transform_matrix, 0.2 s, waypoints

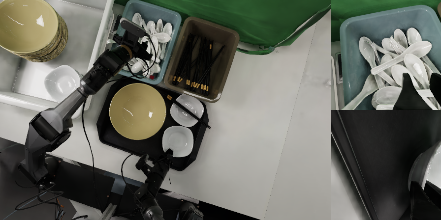R 203 -156 34, 69 -18 -70, 67 -19 72, 9. L 569 65 165, 65 -13 -75, -23 -97 -4, 31. Camera 301 -111 966, 7 2 -100, 30 -95 0
right matrix: 0.261 0.672 0.693 0.203 0.965 -0.193 -0.176 -0.156 0.015 0.715 -0.699 0.034; gripper: 0.009
left matrix: 0.727 -0.231 0.647 0.569 -0.197 -0.972 -0.126 0.065 0.658 -0.035 -0.752 0.165; gripper: 0.031

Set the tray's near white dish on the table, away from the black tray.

right matrix: 0.260 0.683 0.682 0.201 0.966 -0.192 -0.176 -0.158 0.010 0.705 -0.709 0.032; gripper: 0.000
left matrix: 0.679 -0.387 0.624 0.527 -0.407 -0.906 -0.118 0.054 0.611 -0.175 -0.772 0.171; gripper: 0.032
